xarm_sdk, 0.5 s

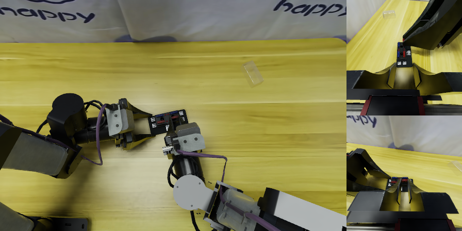R 268 15 54, 96 25 -9, 26 -97 0, 18. L 260 82 18, 21 -95 -24, -98 -22 0, 50. Camera 143 11 629, 23 2 -97, 3 -100 -1
right.set_servo_cartesian([268.0, 15.1, 53.7, -178.5, -84.7, 13.3])
right.set_gripper_position(175)
left.set_servo_cartesian([260.1, 81.8, 17.7, -179.4, -76.0, -77.8])
left.set_gripper_position(488)

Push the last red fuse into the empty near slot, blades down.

right.set_servo_cartesian([266.0, 16.0, 57.3, -152.5, -85.4, -12.7])
right.set_gripper_position(39)
left.set_servo_cartesian([259.0, 82.6, 15.8, -179.6, -75.5, -77.0])
left.set_gripper_position(340)
